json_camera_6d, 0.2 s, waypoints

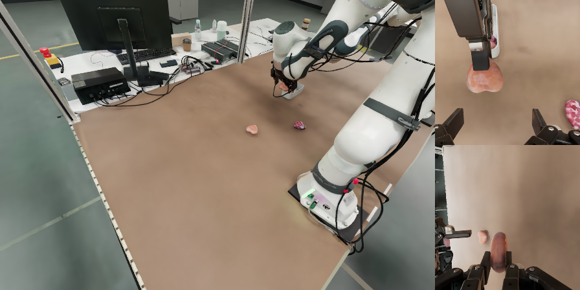R 396 -349 1048, -65 76 10, 42 25 87, 24. L 347 -301 998, 30 37 88, 60 65 -47, 87. Camera 673, 8 -66 -75
{"right": {"position": [0.396, -0.349, 1.048], "rotation": [-0.637, -0.606, 0.477, 0.419, 0.248, 0.874], "gripper": 0.024}, "left": {"position": [0.347, -0.301, 0.998], "rotation": [0.741, -0.671, 0.025, 0.600, 0.645, -0.473], "gripper": 0.087}}

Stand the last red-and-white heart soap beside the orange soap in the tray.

{"right": {"position": [0.411, -0.360, 1.061], "rotation": [-0.636, -0.607, 0.476, 0.475, 0.177, 0.862], "gripper": 0.001}, "left": {"position": [0.361, -0.279, 0.987], "rotation": [0.785, -0.615, 0.074, 0.568, 0.668, -0.480], "gripper": 0.088}}
